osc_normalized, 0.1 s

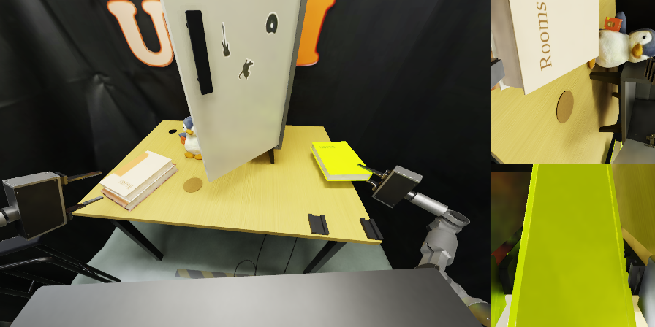R 625 -514 76, 79 62 -1, -1 -1 -100, 39. L 512 497 157, 83 -33 -45, 38 -25 89, 92. Base. Head -2 42. Camera 142 -3 578, 74 -2 -67, -4 -100 -1

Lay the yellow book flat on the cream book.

[-0.014, 0.021, 0.006, -0.001, 0.004, 0.014, 1.00, -0.016, -0.018, 0.006, -0.007, -0.010, -0.020, -1.00, 0.000, 0.000, 0.000, 0.000, 0.000]
